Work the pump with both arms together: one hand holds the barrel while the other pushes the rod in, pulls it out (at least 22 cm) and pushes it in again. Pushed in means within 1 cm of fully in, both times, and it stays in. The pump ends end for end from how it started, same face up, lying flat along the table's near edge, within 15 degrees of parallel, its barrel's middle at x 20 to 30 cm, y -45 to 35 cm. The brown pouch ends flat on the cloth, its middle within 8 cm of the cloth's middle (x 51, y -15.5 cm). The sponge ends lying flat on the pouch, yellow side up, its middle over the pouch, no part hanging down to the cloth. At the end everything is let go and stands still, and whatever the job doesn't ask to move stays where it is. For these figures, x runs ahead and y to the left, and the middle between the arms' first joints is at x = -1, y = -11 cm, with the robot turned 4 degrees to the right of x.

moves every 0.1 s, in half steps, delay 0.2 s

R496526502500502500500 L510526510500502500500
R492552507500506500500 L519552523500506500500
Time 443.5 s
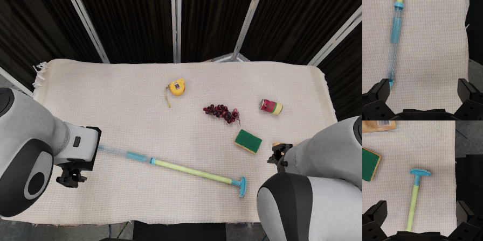C568 R567644266500600497494497400085e558559150 L440647276501600497495497400085e434557161

R486580508500508500500 L529578530500508500500
R483602506500510500500 L536598534497510501500
R480608507497510501500 L540604535496512500500
R477610508496512502467 L541606537496512500473
R476608509496512502467 L541604537497512498473
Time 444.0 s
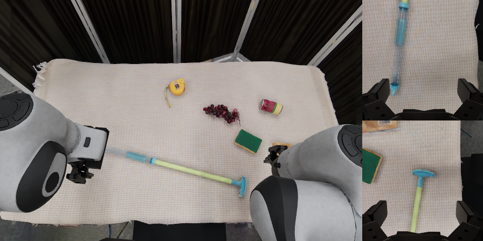C568 R566654268501600500491500400085e558557153 L443656280500600500491500400085e434555167

R473602510496512502469 L539600536497510498474
R473604510496512502485 L540600535497510498488
R472604509496512502500 L542600535497510498500
R473602507496512502500 L540598535497512498500
R473602507495512504500 L540596535497510498500
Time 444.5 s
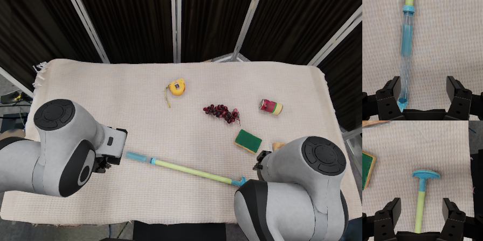C568 R564671270502600501486501401052e558554164 L448672287499600501486501401058e435551184

R474596506495512504500 L537590533497510498500
R476586505497510505500 L534580533497510498500
R477576503496510502500 L530568531497508498500
R481560501496508502500 L525554526497508498500
R481550501496508502500 L520544521497506498500
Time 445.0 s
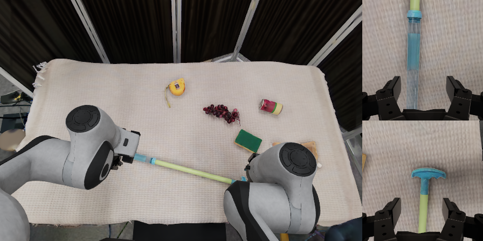C568 R562685272501600501481501402052e558551177 L453686292499600501481501402058e437550200

R484542500498506503500 L518538517498506499500
R484538500498506503500 L516534516498506499500
R485536498498506503500 L517532514498506499500
R486536497498506503500 L515532513497506501500
R484536496497506501500 L515532513497506501500
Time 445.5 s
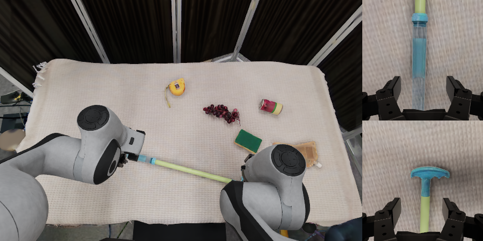C568 R561691272501600501480501402052e559550185 L456691294500600501479501402058e439551208

R484536496497506501500 L513534514497506501500
R484530496497506501500 L511530513
R489526496 L508526509
R491520495 L507520508
R491518495 L506516506
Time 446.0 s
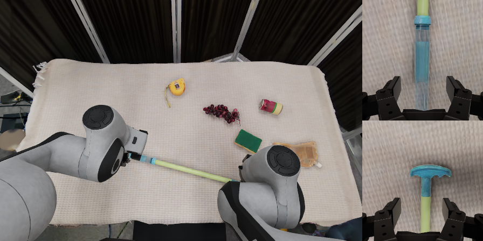C568 R560694273501600501478501402052e559550189 L457694295500600500478500402058e439552211

R493516496 L506514506
R493516496 L506514506
R493516496 L504514505
R495512497 L502512504
R497506498 L501508503
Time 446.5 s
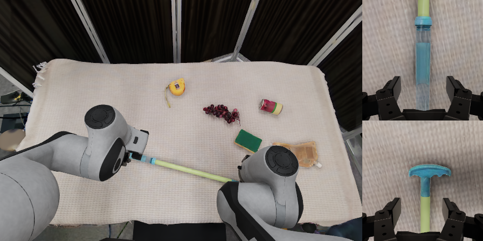C568 R559695272501600500477500403052e559550190 L458695296500600500477500403058e440552213

hold
hold
R499496502 L497494501
R499496502 L498494499
R499496502 L497496498
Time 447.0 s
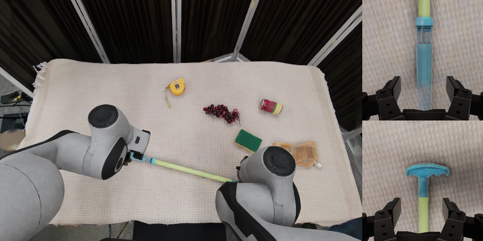C568 R559696272501600499476500403052e559550193 L458696296500600499476499403058e440553216

R500496500 L497496498
R500496500 L497496498
R502496501 L497496498
R502496501 L497496498
R502496501 L497496498
R503524499 L482522499
R504554498 L467546502
R505562496 L464554502
R506584490 L468580500
R506594490 L477596500
R507586492 L488588500
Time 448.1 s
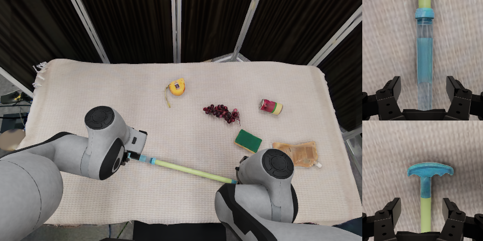C568 R558701272500600502476502403052e559551198 L454700297500600500476500403058e440554219

R508572493 L495576501
R508552498 L496554502
R508536502 L498536508
R510522506 L499522511
R510514506 L499514511
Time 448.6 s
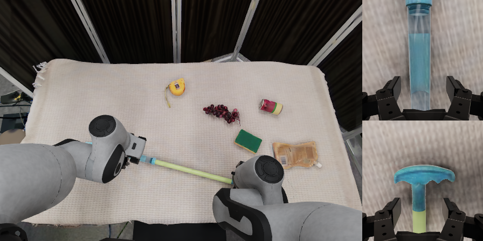C568 R558712271500600500476500403052e560554211 L453712296500600499476499403058e441558229

R511512504 L498512508
R511512504 L498512508
R510512503498498499460 L499510506501498498460
R510510503498498499460 L499510506501498498460
R506508501498498499460 L497510505500498500460
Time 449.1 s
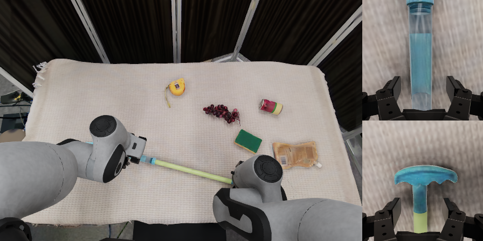C568 R558712271500600500475500403050e560554212 L453712296500600500476500403057e441558230

R502506501500498500466 L498510503500498500460
R481480505500498500481 L501494503500500500472
R464460507500498500482 L503476499500500500474
R435460513500498500482 L503470499500500500474
R409460517500498500482 L504466498498500499474
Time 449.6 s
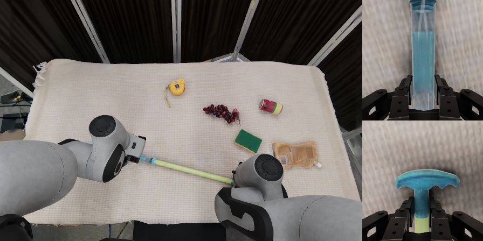C568 R559713272500600500476500403017e560555214 L452712297500600500476500403026e440559230

R393464517 L504462493
R411470511 L506462490
R411474511 L507466488
R410478513 L508470486
R402480515 L509474484
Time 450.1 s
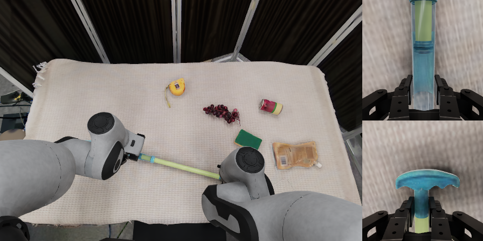C568 R545710276500600500476500403017e557555213 L451710298500600500476500403026e440558230

R415484511 L509476484
R411488514 L509476484
R408492516 L508478486
R397494519 L508482486
R413496515 L505488487
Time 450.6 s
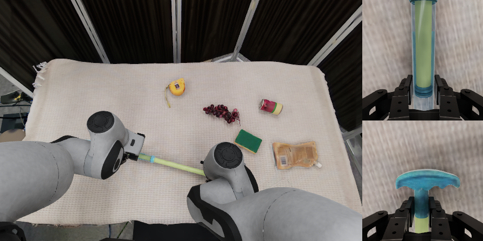C568 R531708279500600501476501403017e554555214 L452709298500600500476500403026e440557228

R411496514 L504492489
R409498515 L502498492
R402498518
R418498515
R414498518
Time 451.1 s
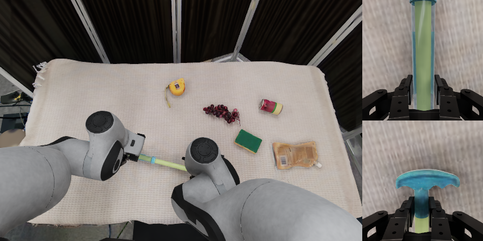C568 R516708282500600501477501403017e550557218 L452707296500600499477499403026e440556225

R410496520
R405496522
R407496521
R417496520
R445496512
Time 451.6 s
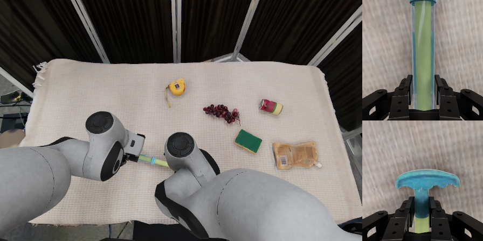C568 R501708285500600501477501403017e546560222 L452707296500600499477499403026e440556225

R466496508
R482496503
R482494503
R511492497
R538492490
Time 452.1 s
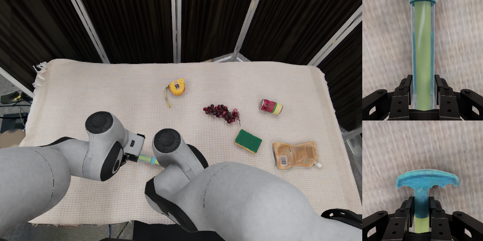C568 R496709287500600500477500403017e544562225 L452707296500600499477499403026e440556225

R568492481
R596490474
R610488469 L493502500
R621482466 L491504499
R622476464 L489504499
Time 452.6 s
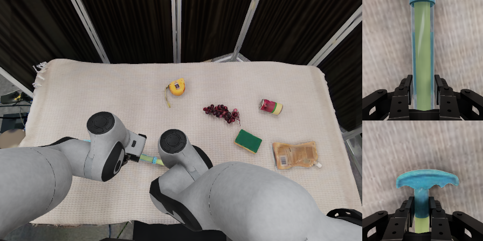C568 R503711286500600499476499403017e546561224 L454707297501600500476500403026e440556225

R616474463 L491504499
R613470463 L491504499
R614470462 L492504498
R610468461 L495504497
R610468461 L497504498
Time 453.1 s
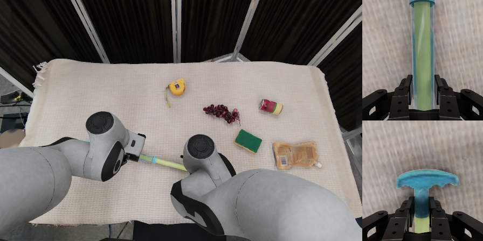C568 R522712282501600498477498403017e551558221 L453707297501600500477500403026e440556225

R610468461
R607466462
R607466462
R606466464506502501490
R600466465506502501490
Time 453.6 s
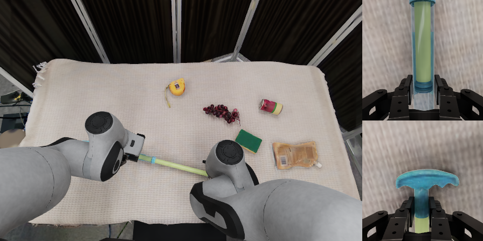C568 R540712277501600497477497403017e556556217 L452707297500600500477500403026e440556225

R595466467508500502490
R590466468508500502490
R536466481508500502490
R482468495508500502490
R434468506508500502490
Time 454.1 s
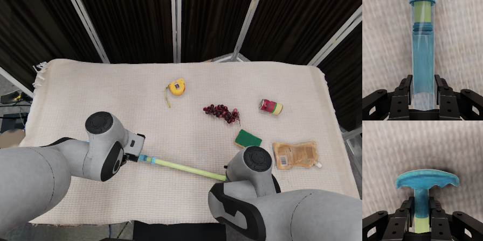C568 R556712274501600497477497403017e559555214 L453707296500600500477500403026e440556225

R405470513508500502490
R395470518505500503490 L506500501
R391472521 L509500501
R394476524 L509500501
R398480525 L509500501
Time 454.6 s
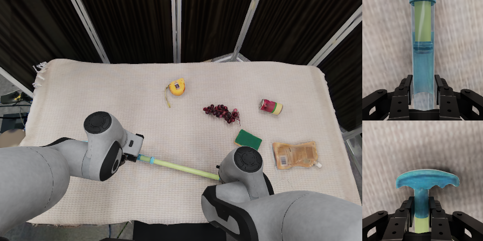C568 R543710275501600498477499403017e557555214 L451707296500600500476500403026e440556225

R396486525 L508500502
R395488527 L506500501
R399490527 L505500503
R398490529 L503500502
R398490529
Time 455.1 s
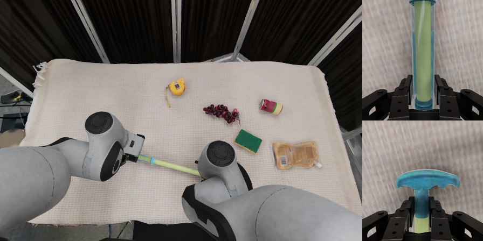C568 R526709279500600499477499403017e552556216 L452707296500600499476500403026e440556225

R401490528 L501498503
R402490527 L500498504
R410492525 L500498504
R419492521
R430492518
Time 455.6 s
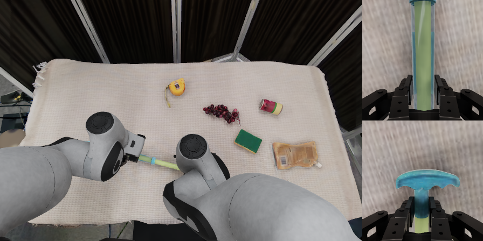C568 R509709283500600499477499403017e548559220 L453707296500600499476499403026e440556226

R446492513
R456492509
R464492507
R468492504
R470492504
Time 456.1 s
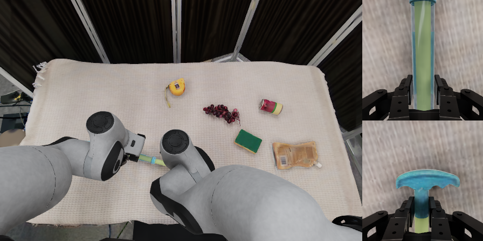C568 R500709286500600500477499403017e545561223 L453707297500600499476499403026e440557226

R470494504
R471494502
R471494502
R477494500
R481494501
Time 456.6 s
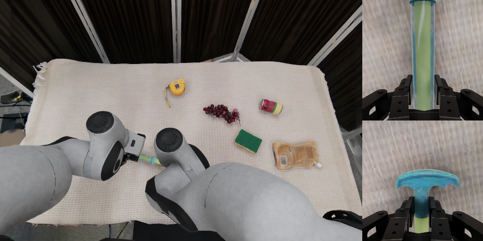C568 R497709287500600500477500403017e544561224 L453707297500600500477500403026e440557226

R482494499
R482494499
R482494499
R482494499
R484494500 L504498498
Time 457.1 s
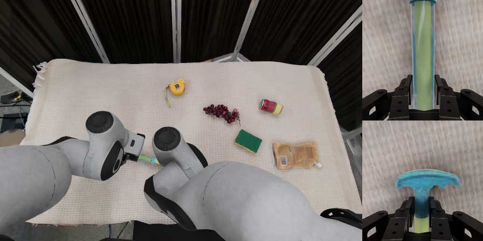C568 R496709287500600499477499403017e543562225 L452707297500600499477499403026e440557226

R487494499 L504498498
R487494499 L505498499
R487494499 L505498499
R487494499 L505498499
R487494499 L505498499
R487494499 L505498499
R487494499 L505498499
R487494499 L505498499
R487494499 L505498499
R487492499503500502534 L505498499
R487492499503500502534 L505498499
R487462499503500502534 L505498499
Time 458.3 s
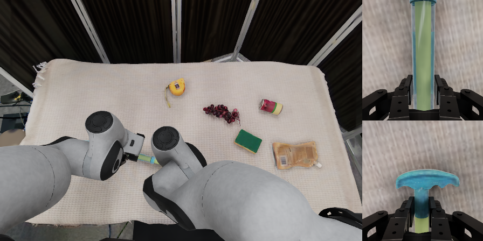C568 R496709287501600499477499403017e543562225 L452707297500600499477499403026e440557226

R494434499502498501524
R510432494500500500511 L493498500
R540400491 L487468499502494501490
R564374486 L483436497502492501490
R593386482 L479428493502482501490
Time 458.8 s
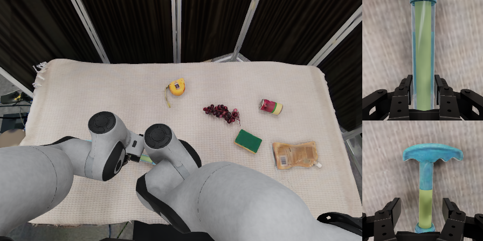C568 R490702289500600501476501403052e544560221 L454707297500600499475499403026e440556224

R615406480 L475428488502472501490
R631438473 L473438482503466499490
R609468466 L477460480501474498490
R610488464 L475476474501472498490
R610496464495500501500 L474484473501468498490
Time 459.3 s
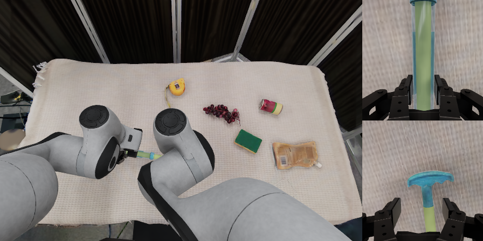C568 R503686292500600502476502403052e549554209 L451697296499600500489500401026e439553216

R620498467 L472486472501464498490
R601496468496502502500 L475488479501472498490
R603494469 L473488478501470498490
R606494468498504503500 L472488480501468498490
R615494469500504504500 L470490476501464498490
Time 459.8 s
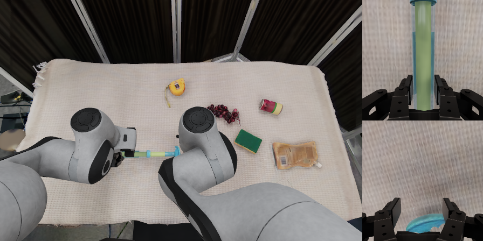C568 R518687292502600500474500403052e552553206 L448695293499600500506500400026e438552211

R597492468500504504500 L474490481501472498490
R598492466500504504500 L475490479501470498490
R600494465501506505500 L475490479501468498490
R609494466501506505500 L473492478501464498490
R592496465501504505500 L476492482501472498490
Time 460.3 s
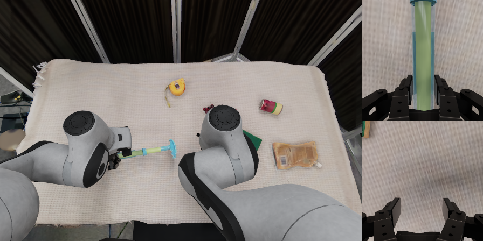C568 R533687293502600499470500405052e555552204 L444695291499600499524500403026e437551209

R594496464501506505500 L476492482501472498490
R594496464501506505500 L476492482501468498490
R603496465501508505500 L475492479501464498490
R587494465500504504500 L479492481501472498490
R589494466500504504500 L479490481501470498490
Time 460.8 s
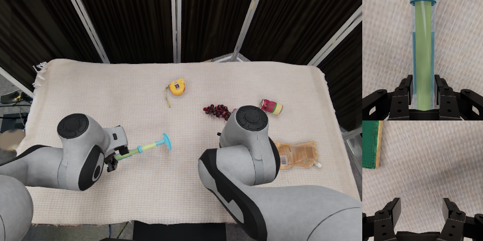C568 R549688294502600499465500406052e558552203 L441695289499600499542500409026e436551207

R592494465501506505500 L476490482504468498490
R600496465501506505500 L474490481504464498490
R583496464502504504500 L479492484504472498490
R584498465502504504500 L479492484504470498490
R586498466501506503500 L479492484504468498490
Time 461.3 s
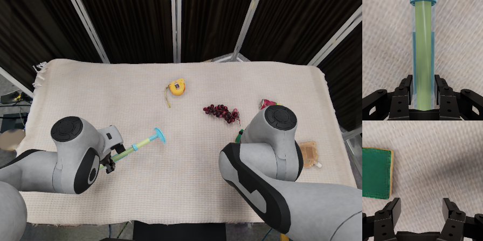C568 R564688294502600499459500409052e561552203 L438695286499600499557500418026e436551205

R596500465501506503500 L478492483504464498490
R581500468 L481492485504470498490
R586502471501504503500 L481492485504470498490
R588502475501504503500 L481492485504468498490
R598504478501506503500 L481492485504464498490
